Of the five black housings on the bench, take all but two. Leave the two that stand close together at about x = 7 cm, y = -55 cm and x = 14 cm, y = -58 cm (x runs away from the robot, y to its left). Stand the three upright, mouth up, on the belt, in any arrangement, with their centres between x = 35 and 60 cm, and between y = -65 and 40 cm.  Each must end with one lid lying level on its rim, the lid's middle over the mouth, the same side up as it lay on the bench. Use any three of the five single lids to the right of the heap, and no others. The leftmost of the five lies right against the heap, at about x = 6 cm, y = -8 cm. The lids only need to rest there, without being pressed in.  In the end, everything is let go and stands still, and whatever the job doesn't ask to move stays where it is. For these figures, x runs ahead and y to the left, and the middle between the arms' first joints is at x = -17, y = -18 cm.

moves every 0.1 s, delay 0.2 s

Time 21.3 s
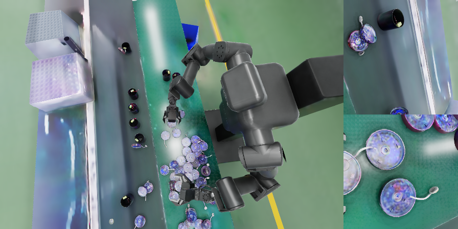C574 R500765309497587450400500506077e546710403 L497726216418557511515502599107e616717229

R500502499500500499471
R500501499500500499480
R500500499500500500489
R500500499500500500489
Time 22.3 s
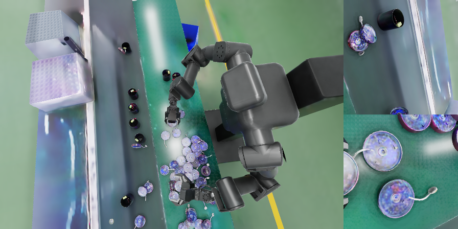C574 R500760309496587451401501510060e543710401 L497726216418557511515502599107e616717229

R441475507499508501490
R436482510500510501490
R435483510500510501490
R436486510500509501490
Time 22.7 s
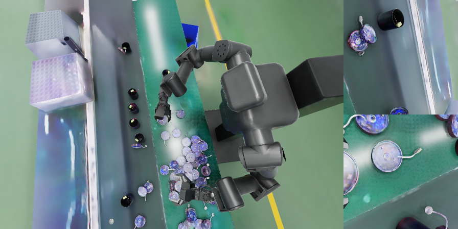C574 R478750312490587451402501522060e533707397 L497726216418557511515502599107e616717229

R434487510500509501490
R440491509499509501490
R445493508499508501490
R459496507500506500490
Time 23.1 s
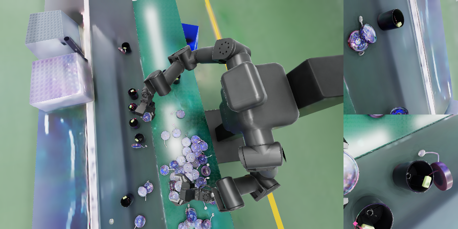C574 R454746316483587453406500534060e523702391 L497726216418557511515502599107e616717229

R470496505500504500490
R485497502
R495498501
hold
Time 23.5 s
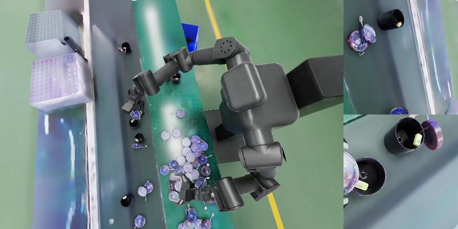C574 R441746318481587454408501540060e518699386 L497726216418557511515502599107e616717229

hold
R496499493
R493500486
R491501478
R490503477
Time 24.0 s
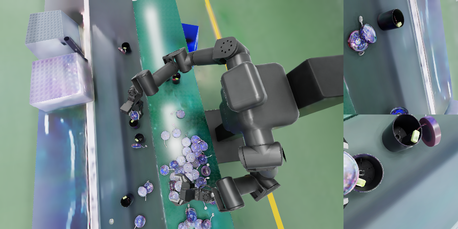C574 R440746315481587454408501539060e516699383 L497726216418557511515502599107e616717229

R493507482
R495511489
R497511496
R499508499
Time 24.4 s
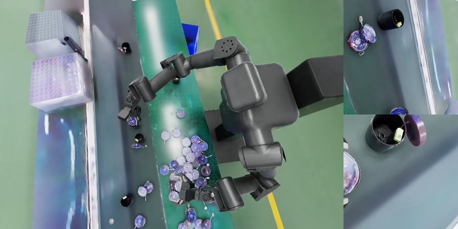C574 R437748308481586454408501539060e514698377 L497726216418557511515502599107e616717229

R500505501500501500518
R500504501500501500518
R500502500500500500514
hold
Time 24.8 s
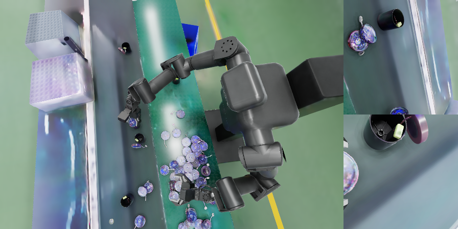C574 R437750307481587454408500540074e514699376 L497726216418557511515502599107e616717229

hold
hold
R506494506500499500500
R512487511500497500500
R529489517500495500500
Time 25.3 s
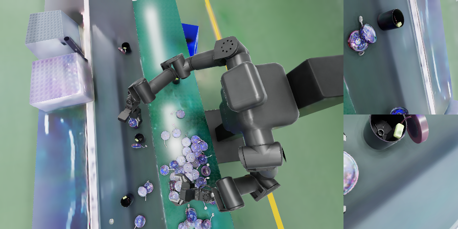C574 R438749307481586453408500539077e516699378 L497726216418557511515502599107e616717229

R545495520500493500500
R557502521500491500500
R561505521500491500500
R564507520500491499500
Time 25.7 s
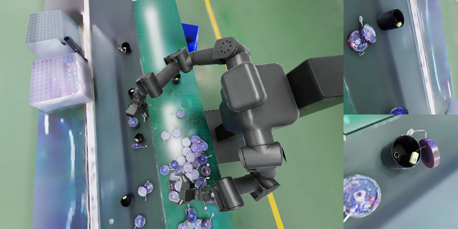C574 R456746316485586452404499528077e525702393 L497726216418557511515502599107e616717229

R563507521500491499500
R563506521500491499500
R563506521501491500500
R563506520501491500500
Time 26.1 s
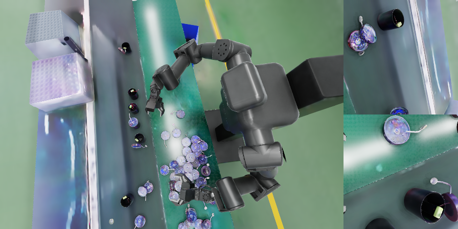C574 R479748323492586450401500517077e537702407 L497726216418557511515502599107e616717229

R563506520500491499500
R559506520500491499500
R555506519500492499500
R542505514501494499500
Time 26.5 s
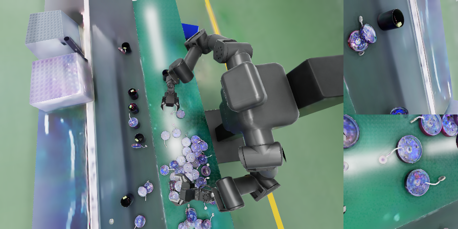C574 R503750330498586449400500504077e552697420 L497726216418557511515502599107e616717229

R531504511501496499500
R515501506e513494506
R505501503e507500501
hold
